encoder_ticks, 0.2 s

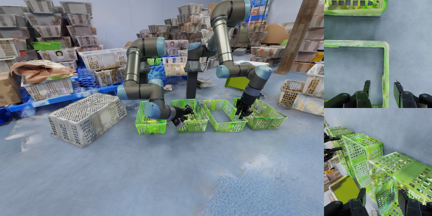R joints 97 -10 35 -67 -44 151, 653 155 178, -60 65 -46, -7 -62 -78, 53. L joints 101 -38 91 -134 -94 97, 588 487 141, -14 -10 -99, 98 10 -15, 39. Camera 1374 49 626, -87 -7 -48, -7 100 -3
3149,1936,2450,1287,1545,3768,53,3201,1615,3083,525,973,3147,39

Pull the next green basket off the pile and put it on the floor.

3149,1936,2450,1287,1545,3768,53,3201,1610,3082,528,973,3147,40
